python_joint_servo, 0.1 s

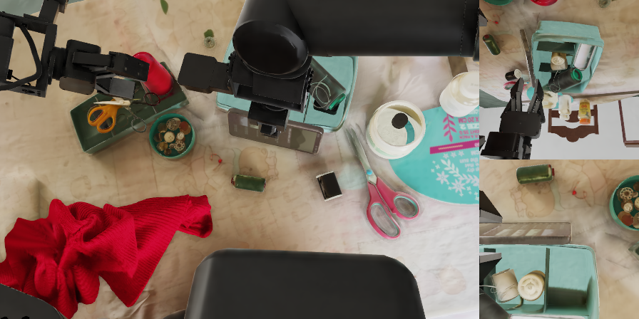R joints -102 -4 105 -91 -118 73 -20, 331 56 105, 0 2 -100, 98 -18 -1, 32. L joints -68 77 -70 -88 138 80 -6, 350 245 199, -4 -87 -50, -2 -50 87, 102. Camera 138 -2 864, 15 14 -98, 8 -99 -13
right.servo_j([-1.776, -0.064, 1.832, -1.591, -2.062, 1.268, -0.344])
right.gripper.move(0.032)
left.servo_j([-1.186, 1.339, -1.224, -1.536, 2.402, 1.389, -0.109])
left.gripper.move(0.102)

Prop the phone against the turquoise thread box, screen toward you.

right.servo_j([-1.802, -0.269, 1.758, -1.792, -2.045, 1.243, -0.332])
right.gripper.move(0.052)
